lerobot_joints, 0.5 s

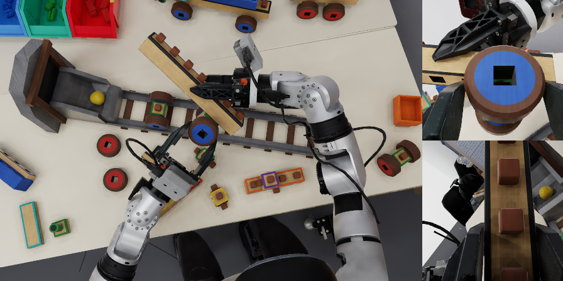R joints -76 -25 12 41 70 63 32, 382 42 215, 25 96 -11, 63 -25 -74, 31. L joints -16 48 -12 -33 -32 7 -14, 297 53 199, 68 -72 14, -66 -68 -33, 51. Camera 138 62 822, 23 -4 -97, -17 -98 0
{"right_j1.pos": -75.9, "right_j2.pos": -25.1, "right_j3.pos": 11.7, "right_j4.pos": 41.0, "right_j5.pos": 70.0, "right_j6.pos": 62.8, "right_j7.pos": 32.2, "right_grip.pos": 38, "left_j1.pos": -15.6, "left_j2.pos": 47.5, "left_j3.pos": -11.6, "left_j4.pos": -32.9, "left_j5.pos": -32.2, "left_j6.pos": 6.8, "left_j7.pos": -14.2, "left_grip.pos": 62}

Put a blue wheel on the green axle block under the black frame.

{"right_j1.pos": -75.9, "right_j2.pos": -25.1, "right_j3.pos": 11.7, "right_j4.pos": 41.0, "right_j5.pos": 70.0, "right_j6.pos": 62.8, "right_j7.pos": 32.2, "right_grip.pos": 0, "left_j1.pos": -16.3, "left_j2.pos": 46.8, "left_j3.pos": -12.9, "left_j4.pos": -32.1, "left_j5.pos": -30.8, "left_j6.pos": 6.9, "left_j7.pos": -13.6, "left_grip.pos": 12}
